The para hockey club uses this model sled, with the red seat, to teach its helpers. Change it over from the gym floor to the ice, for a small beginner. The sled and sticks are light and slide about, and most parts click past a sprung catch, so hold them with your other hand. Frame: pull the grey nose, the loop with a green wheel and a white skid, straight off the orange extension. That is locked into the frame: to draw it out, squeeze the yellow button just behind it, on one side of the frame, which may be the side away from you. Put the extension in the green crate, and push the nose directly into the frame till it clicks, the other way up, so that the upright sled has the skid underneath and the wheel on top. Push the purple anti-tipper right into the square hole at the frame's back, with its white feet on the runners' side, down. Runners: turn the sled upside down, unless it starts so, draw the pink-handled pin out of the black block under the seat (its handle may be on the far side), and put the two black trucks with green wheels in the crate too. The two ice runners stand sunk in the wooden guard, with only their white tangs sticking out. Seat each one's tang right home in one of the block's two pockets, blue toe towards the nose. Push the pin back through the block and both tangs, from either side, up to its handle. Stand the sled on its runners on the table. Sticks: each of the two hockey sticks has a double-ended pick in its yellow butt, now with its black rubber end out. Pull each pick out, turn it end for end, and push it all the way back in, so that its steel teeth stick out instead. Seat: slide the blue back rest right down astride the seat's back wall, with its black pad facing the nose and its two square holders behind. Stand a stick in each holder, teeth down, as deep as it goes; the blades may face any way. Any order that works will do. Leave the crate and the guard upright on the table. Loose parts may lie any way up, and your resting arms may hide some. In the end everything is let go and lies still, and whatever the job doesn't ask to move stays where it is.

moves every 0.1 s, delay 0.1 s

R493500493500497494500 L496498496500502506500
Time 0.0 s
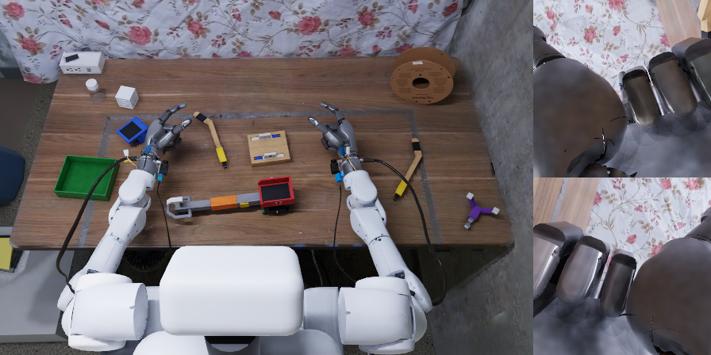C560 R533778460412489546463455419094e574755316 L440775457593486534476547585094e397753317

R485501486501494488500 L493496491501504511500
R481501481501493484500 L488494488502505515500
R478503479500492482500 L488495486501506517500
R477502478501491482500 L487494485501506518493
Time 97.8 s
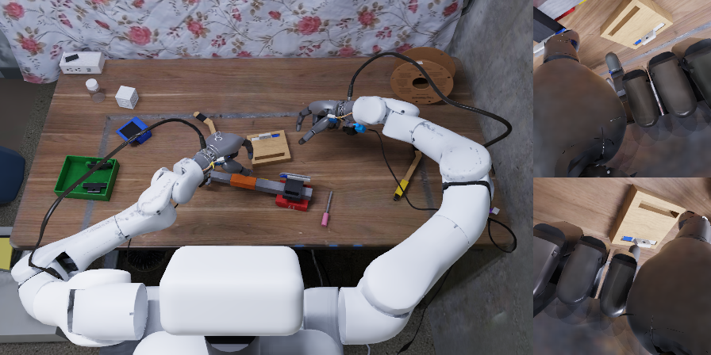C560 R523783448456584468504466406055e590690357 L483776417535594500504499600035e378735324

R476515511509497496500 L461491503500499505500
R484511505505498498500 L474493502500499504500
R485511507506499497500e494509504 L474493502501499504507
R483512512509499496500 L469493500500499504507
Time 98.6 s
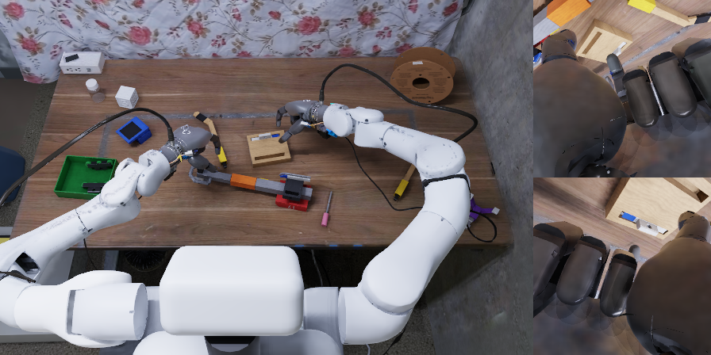C560 R509792456467593486507488401055e581696362 L460771417525597499502500600043e366719317

R476514513510497496500 L461491502501499506500
R485511506506499497500 L474493502501500504500e494490488
R490509505505499498500 L475493502500500504500e496494487
R489509508506499497500 L469494500499499504500
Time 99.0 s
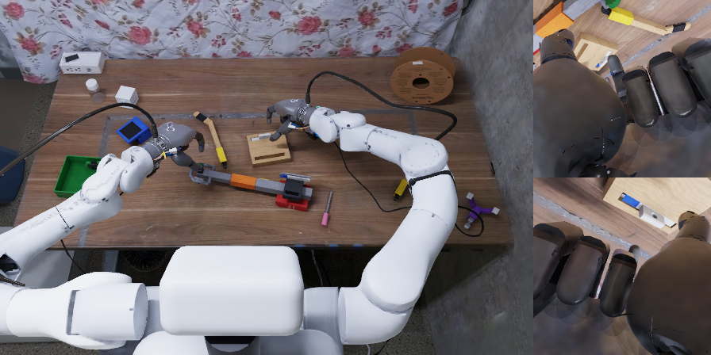C560 R502795461471596496509499400055e576699365 L448768417520598499502500600045e362710313

R485511508507499497500 L461491503501498506500
R489508504504499498500 L472494502501499505500
R497505501 L473495501500500504508e497489488
R502502501 L468494500500500504508e498489485
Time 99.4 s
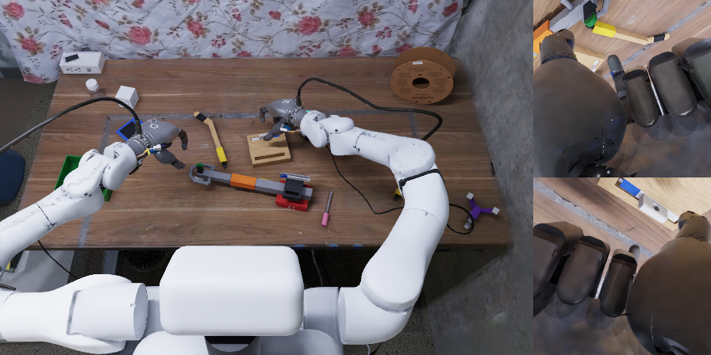C560 R498798463474596502511505401055e572701366 L437766417514599499502501600049e359702309

L461492503500498505500
L474495501500499504500
L474495500500499504500e501516486
L471494499500499504500e502526484
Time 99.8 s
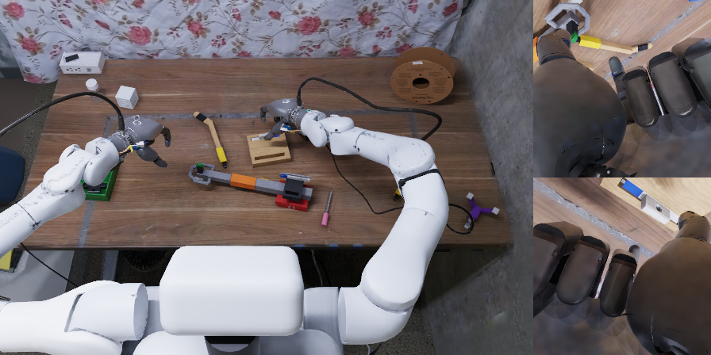C560 R498798463474597502511505401055e572701366 L425764417507600499501501600052e359701304

L470491503500498502500
L475492503500499502500
L485495502e503520494
L488497501500499502506e505525495
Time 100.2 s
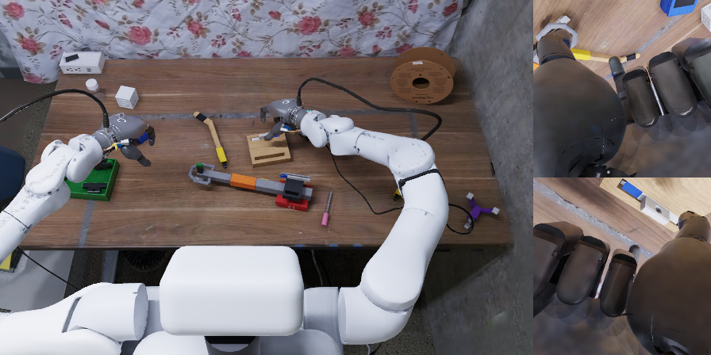C560 R498798463474597502511505401055e572701366 L414762418502600499500501600052e360707299

L491495502501499500506
L489493503
L489495502500500501500
L490498501e504514499
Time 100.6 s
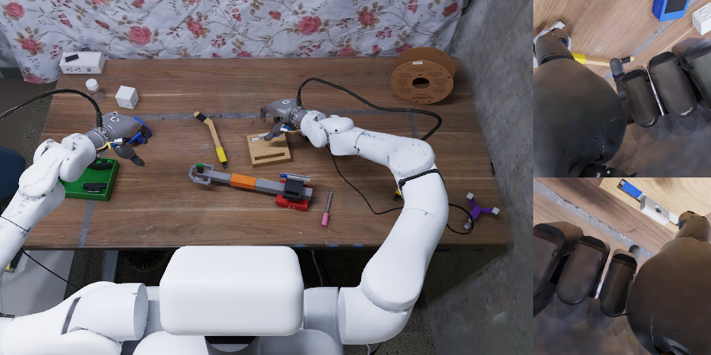C560 R498798463474597502511505401055e572701366 L411760418502600499499501600057e361713298

L491498500500500502500e505517499
L494496502
L493495502
L493496502
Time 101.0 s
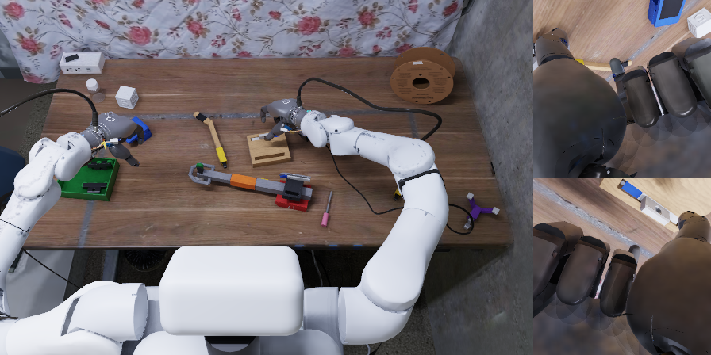C560 R498798463474597502511505401055e572701366 L408760418500600499500501600057e362717298

L496498501e502507500
Le502507500
L500498501
L500498501
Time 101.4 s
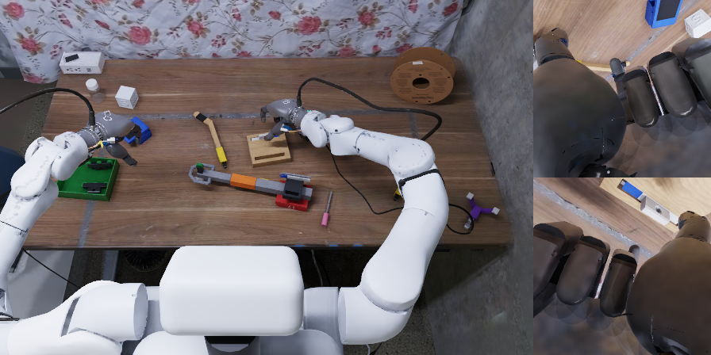C560 R498798463474597502511505401055e572701366 L407760418500600499499501600057e362718298

hold
hold
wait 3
R498506500500500500488
R496511500500500500488
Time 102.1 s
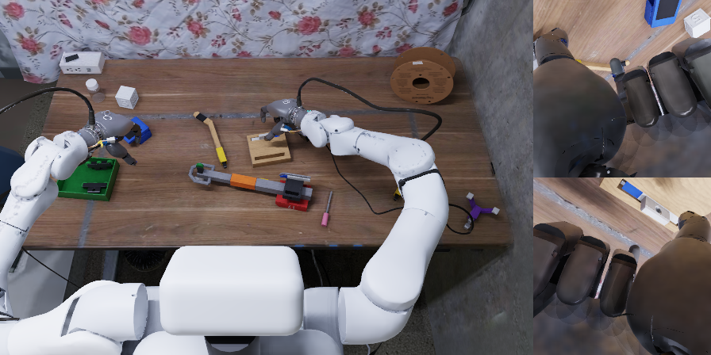C560 R498799463474597502510505401047e571702366 L407759418500600499499501600057e362718298

R494514500499499500482
R493511500500499500487
R494509501
R495508500
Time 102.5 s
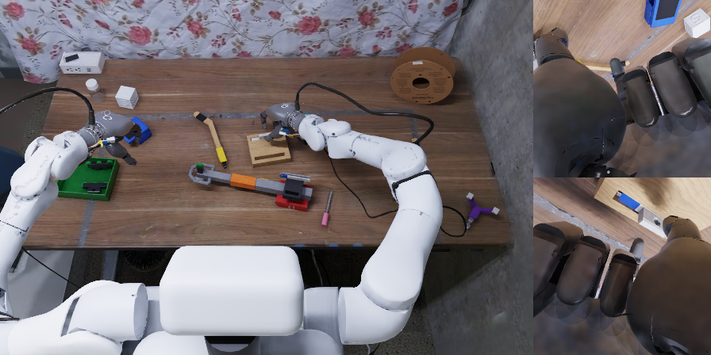C560 R497804463475597501511504401028e569705366 L407759418500600499499501600057e362718298

R496505500
R496504500499500501492
R495504501499500501492
R495505501
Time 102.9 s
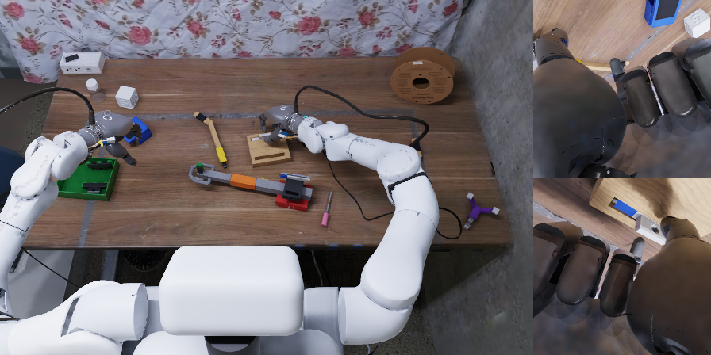C560 R496807463474597501511504401021e567707366 L407759418500600499499501600057e362718298

R495503500
R496501500500500500479
R497501499500500500479
R497500499
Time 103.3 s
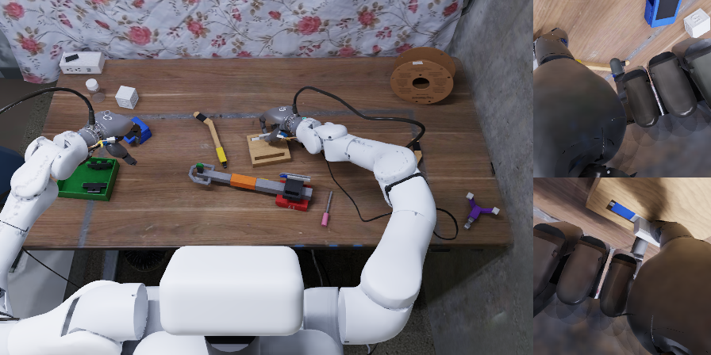C560 R496808463475597501510504401006e566708366 L407759418500600499499501600057e362718298

R497500499
R498500499
R498500499
R498500499
R498500499
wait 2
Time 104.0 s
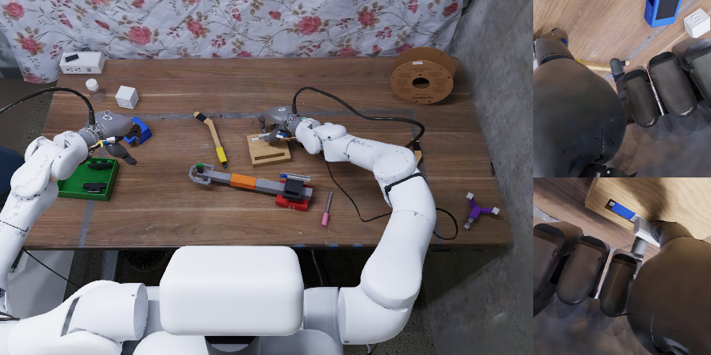C560 R495808463474597501510504401006e566707366 L407759418500600499499501600057e362718298

hold
R499487500
R500475500
R501467503
R503468504
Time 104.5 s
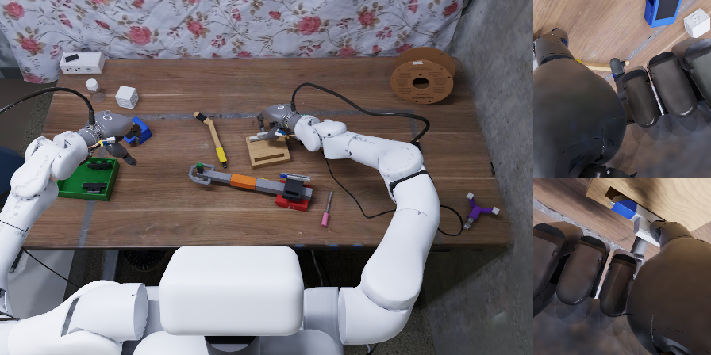C560 R494801462474597500511503401006e568704367 L407759418500600499499501600057e362718298

R503481503
R504493503
R504500502
R504500502
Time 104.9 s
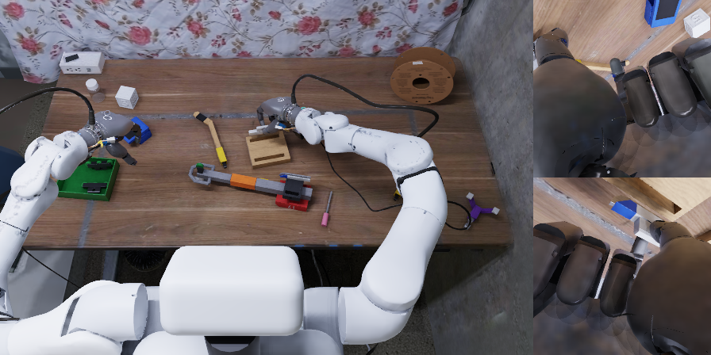C560 R494796463474597500511503401006e571700367 L407759418500600499499501600057e362718298

R504499502
R503500502
R502499501
R501499501
hold
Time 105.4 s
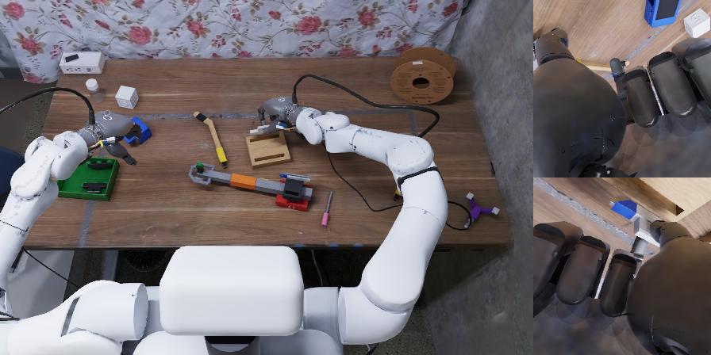C560 R495796463474597501511504401006e572700366 L407759418500600499499501600057e363719297

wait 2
R498494494499501506496 L506500499500498494500
R497489488498502512496 L512500498499497488500
R497486483496502517496 L516500496498497484500
R495485480496503519496 L516500496498496482500
R496484481496504519496 L516500496498495481500
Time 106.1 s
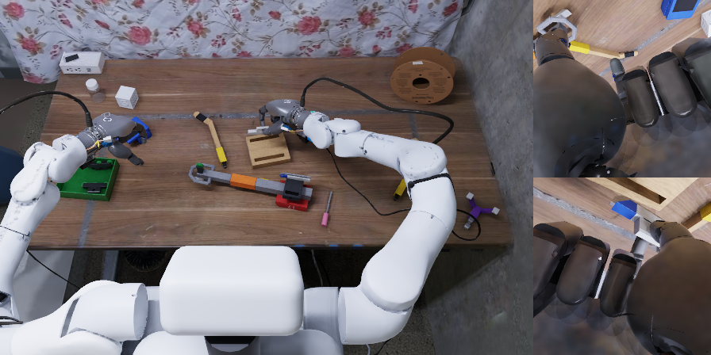C560 R494790457454589498506502400006e579701362 L414758417521598498495503600057e365724295

R495483479496503519496 L516501496498495480500
R495483480496503520496 L516502496498496480500
R495483479496503520496 L516502496498496481500
R495484479496503519496 L517502495498496481500
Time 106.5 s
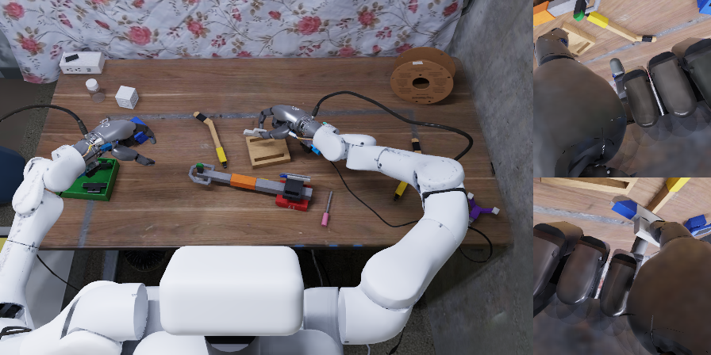C560 R492783449431573497502497400006e586705357 L421758415548588498491507599057e370733291

R495484480496503519496 L518503495498496480500
R495483480496503519496 L517503495497496480500
R495484479496503519496 L518503494497496481500
R495484479496503519496e507520484 L518503495498496481500
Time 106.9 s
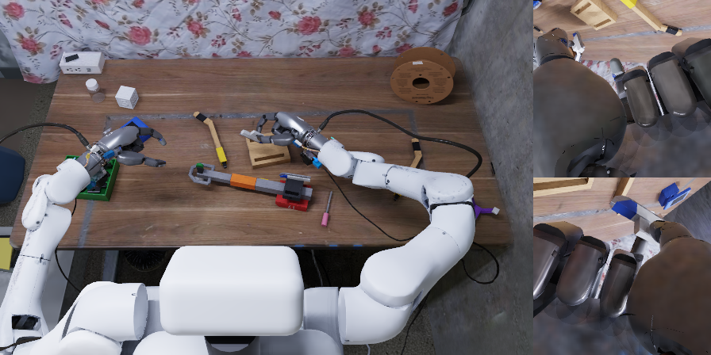C560 R490776442414551497499492400006e590711351 L428757414571571499488513599057e377741287

R495484479496503519496e506521484 L519503494498496480500
R495483480496503520496 L519503494497496480500
R494483480496503520496 L519503495497496481500
R495484479496503519496 L518503495498496481496
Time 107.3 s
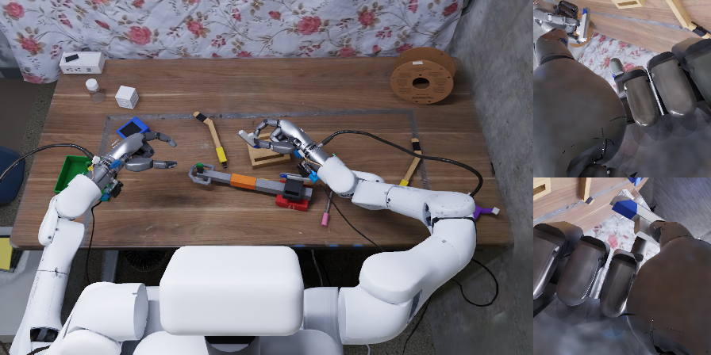C560 R488769434403525499497486401006e592718345 L436757412587548502487519597057e385748282

R494484479496503519496 L519503494498496480500
R495484480496503519496 L519504494497496480500
R493483479496503520496 L520503494497497480500
R492483478496503520496 L520503495498497481500
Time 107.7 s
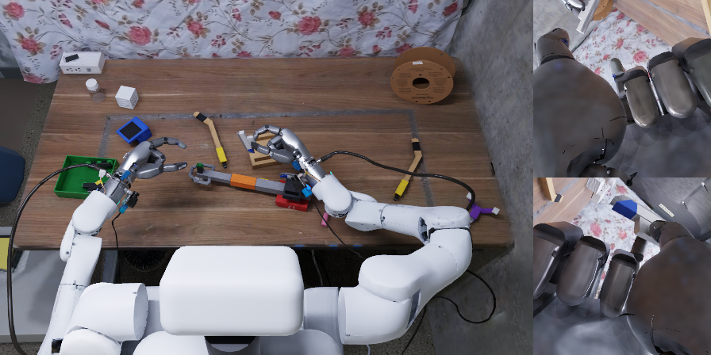C560 R487762426400498503497479402006e591725341 L444756411597522506488525596055e395754278

R492483478496503520496 L519503495498496481500
R493483479496502519496 L519503494497496480500
R493483479496502519496 L520503494497496480500
R493482479496503520496 L520503494497496480500
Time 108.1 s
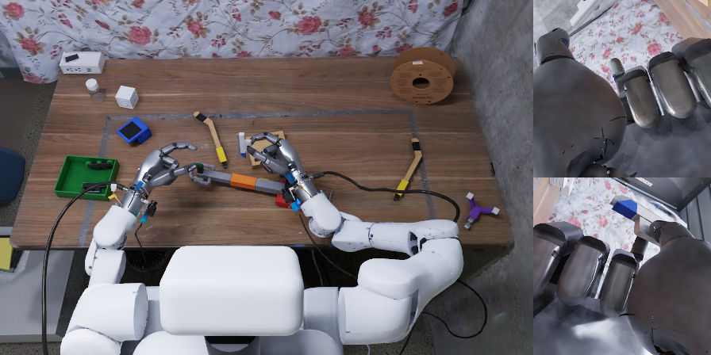C560 R485755418404472509499474404006e587734337 L451756409599495512490530595055e407758275

R493482478496503520496e485527483 L520503494498496480500
R493484481497502517496e487525482 L520503495498496480500
R495486485497502515496 L521503495497497480500
R498491492499501509496 L513503496498498488500e515501496
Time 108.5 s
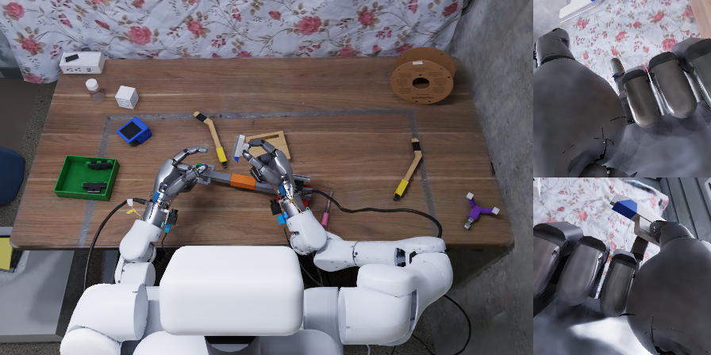C560 R483749411414451514502469405006e583741333 L459756407593468517494534594055e418761272

R498496495500500503496 L511501499499499495500
L510498500499499497500
Re500505491 L512497500
Re500506490 L510497500500500498500
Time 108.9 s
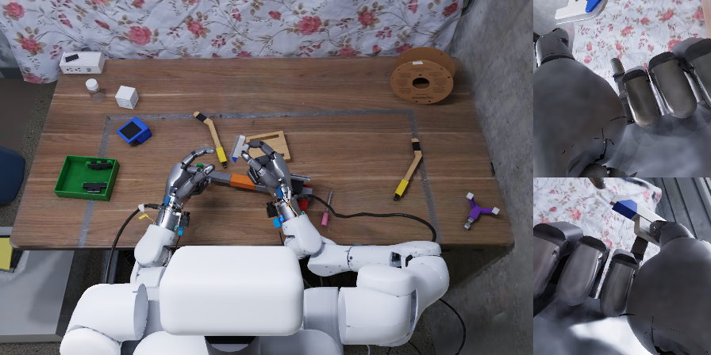C560 R482748410415449514503469405006e581743331 L463755407591463519495535593055e422761272

L508498500
L507498501500500498500
L507498501500499498500
L507498501499499498500
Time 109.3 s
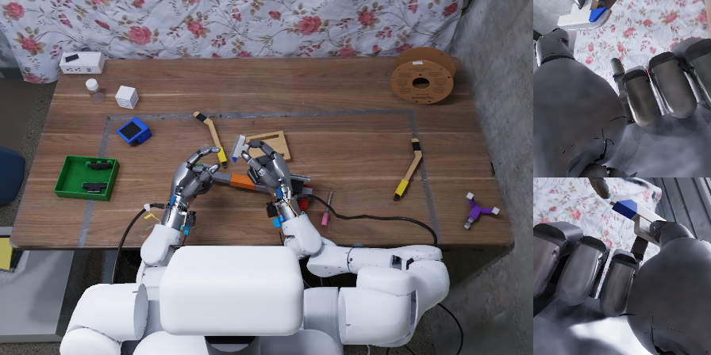C560 R483748410416448515503469405006e581745329 L466754408590461519496535593055e424761272

Re500506491 L505499500
Re500505492 L502500499
hold
hold
